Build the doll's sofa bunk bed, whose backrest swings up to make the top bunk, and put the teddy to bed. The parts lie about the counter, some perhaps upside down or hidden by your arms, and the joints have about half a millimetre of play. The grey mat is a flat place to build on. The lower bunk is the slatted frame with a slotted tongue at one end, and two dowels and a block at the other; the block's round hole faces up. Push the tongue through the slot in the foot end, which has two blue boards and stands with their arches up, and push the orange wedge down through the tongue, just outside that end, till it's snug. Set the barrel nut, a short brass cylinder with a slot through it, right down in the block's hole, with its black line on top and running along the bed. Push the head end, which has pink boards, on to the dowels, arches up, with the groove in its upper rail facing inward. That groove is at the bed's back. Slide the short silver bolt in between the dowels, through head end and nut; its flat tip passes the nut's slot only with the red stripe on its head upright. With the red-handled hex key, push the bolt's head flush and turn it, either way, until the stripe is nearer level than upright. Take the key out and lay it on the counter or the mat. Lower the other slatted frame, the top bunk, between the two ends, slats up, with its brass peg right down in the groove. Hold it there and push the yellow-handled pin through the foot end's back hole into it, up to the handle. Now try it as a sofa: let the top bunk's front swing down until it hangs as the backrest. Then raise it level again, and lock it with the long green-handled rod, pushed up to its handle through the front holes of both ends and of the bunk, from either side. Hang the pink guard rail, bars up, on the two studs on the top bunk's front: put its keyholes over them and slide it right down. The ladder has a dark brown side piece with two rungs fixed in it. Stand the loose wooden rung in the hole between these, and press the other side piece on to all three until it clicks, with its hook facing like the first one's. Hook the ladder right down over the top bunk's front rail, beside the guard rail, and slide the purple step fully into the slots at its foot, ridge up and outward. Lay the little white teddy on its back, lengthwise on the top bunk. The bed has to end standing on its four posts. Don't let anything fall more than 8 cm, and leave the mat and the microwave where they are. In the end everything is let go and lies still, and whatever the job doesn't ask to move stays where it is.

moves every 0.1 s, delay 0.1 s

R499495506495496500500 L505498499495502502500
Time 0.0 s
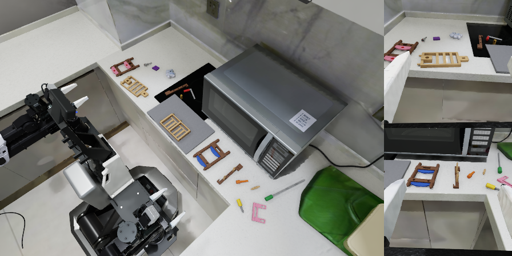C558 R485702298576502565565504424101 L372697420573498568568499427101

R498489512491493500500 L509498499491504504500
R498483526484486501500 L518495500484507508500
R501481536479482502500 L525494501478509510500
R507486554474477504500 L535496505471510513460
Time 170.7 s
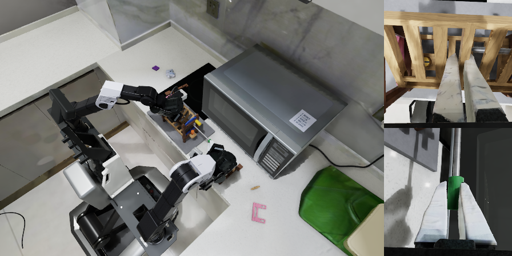C558 R519722369491531595537413532016 L485718404542581542568503426008

R493503505
R494503505
R494503505
R493503505
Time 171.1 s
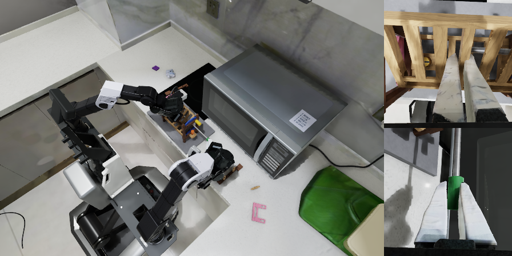C558 R518722371491531595537413532016 L485718404542581542568503426008

R493503505
R493503505
R494503505
R494503505
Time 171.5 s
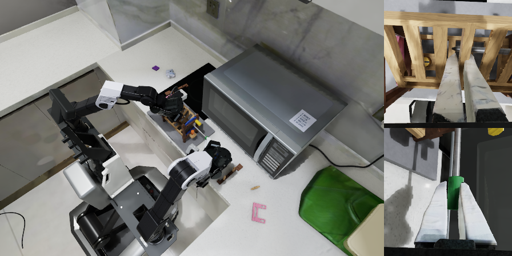C558 R516722373491531595537413532016 L485718404542581542568503426008

R494503505
R493503505
R493503504
R493503505
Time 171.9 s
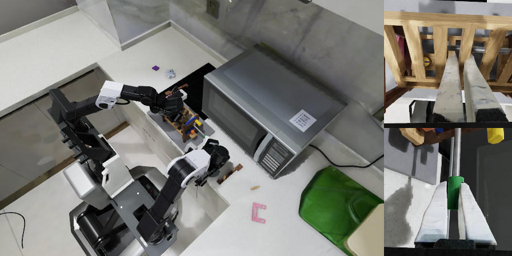C558 R514722375491531595537413532016 L485718404542581542568503426008

R493503505
R494503505
R494503505
R494503505
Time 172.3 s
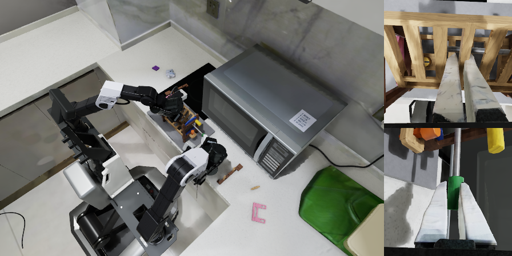C558 R512723377491531595537413532016 L485718404542581542568503426008

R494502505
R496502503
R498502501
R499502501
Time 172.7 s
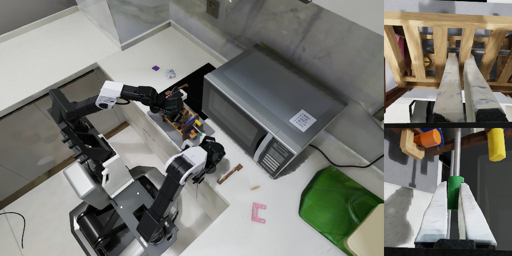C558 R511723378491531595537413532016 L485718404542581542568503426008

R499502501
hold
hold
hold
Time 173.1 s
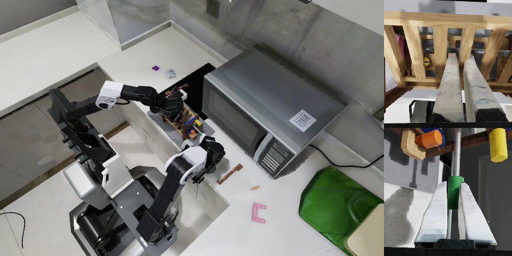C558 R511723378490531594537413533016 L485718404542581542568503426008

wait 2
R498498496
R496497494500499499490
R496496494
R497494494
R497494493
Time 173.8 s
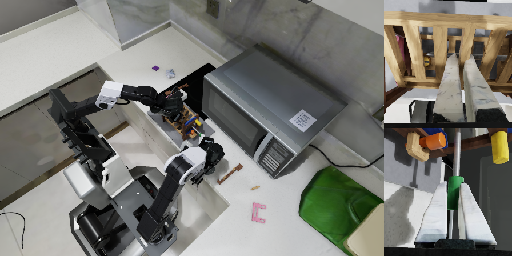C558 R510723377490532594537413533016 L485718404542581542568503426008

R497495493
R498496495 L500500500500500500514
R500496497
R500497498
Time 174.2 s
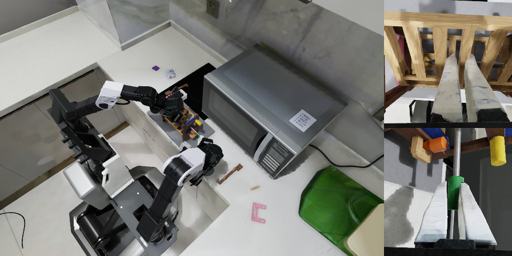C558 R508723376490532594537413534016 L484719404541581542568504426016

R500497499 L501496500500500499494
R500497499 L501497500500500499494
R500497499 L501497500
R501498499 L502497500
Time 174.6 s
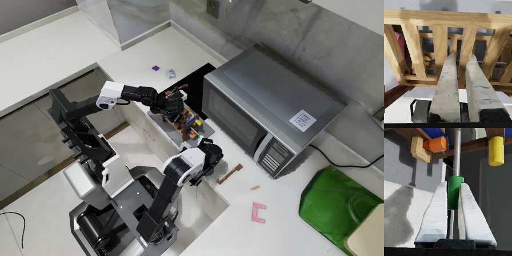C558 R508722375490532594537413534016 L484719404541581542568504426012

L501498500
L501498500
hold
hold
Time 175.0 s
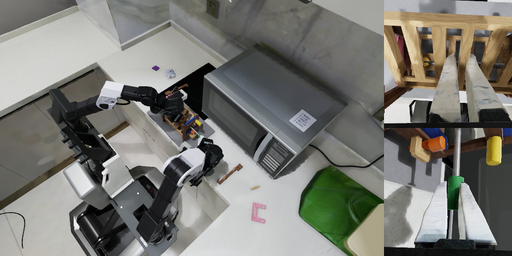C558 R509722375490532594537413533016 L485718404541581542568504426011

L500499499504500495500
L500498499508501491500
L496499498512502489500
L495502498513501488500
L494505499513501487500
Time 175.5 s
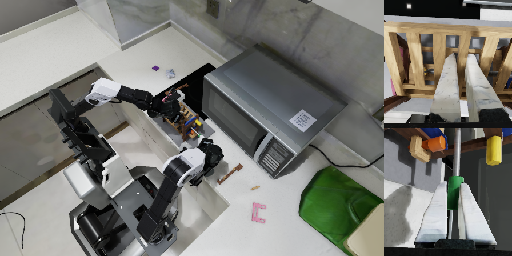C558 R509722375490532594537413533016 L486716404553568550568501426011

L494505499513501487500
L494505499513501488500
L495505499513501488500
L496506500513501487500
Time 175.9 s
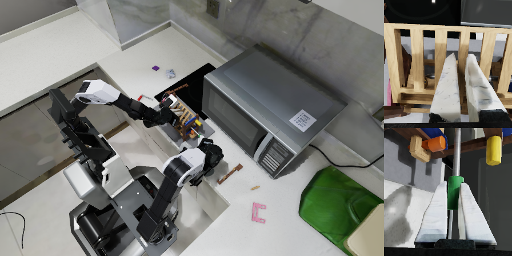C558 R509722375490532594537413533016 L486716404566545560567501426011

L496507500513500487500
L496507500511500489500
L496509499510501491500
L496507500506500495500
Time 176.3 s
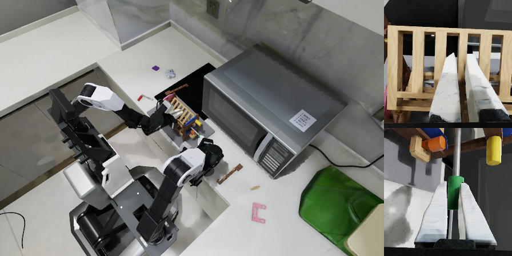C558 R509722375490532594537413533016 L486715404573521565567500425011

L496508500
L497506500
L498503500
L498503500
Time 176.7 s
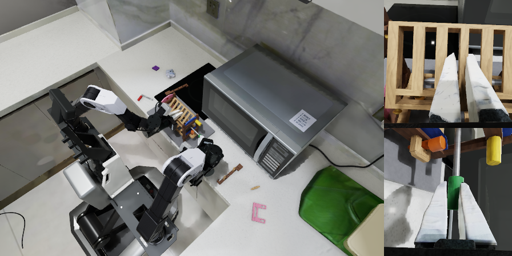C558 R509722375490532594537413533016 L486717404573517566567500425011

L498503500
L498502500
L499502500
hold
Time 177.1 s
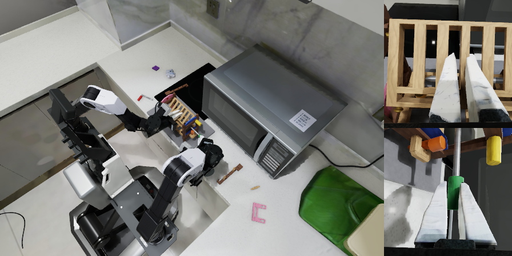C558 R509722375490532594537413533016 L486717404573517566567501426011

hold
hold
L500500500500500500489
L500500500500500500489
L500500500500500500493
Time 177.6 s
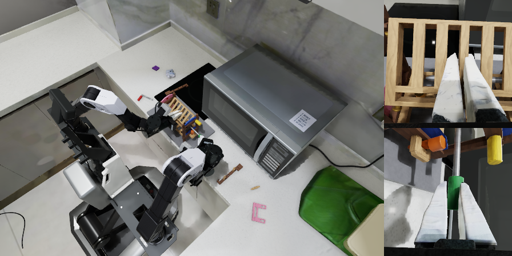C558 R509722375490532594537413533016 L486717404573517566567501426008

L500500500500500500493
L500500500500500500493
L499500500
L500501500
L500501500
L500500500
L500498501496500503494
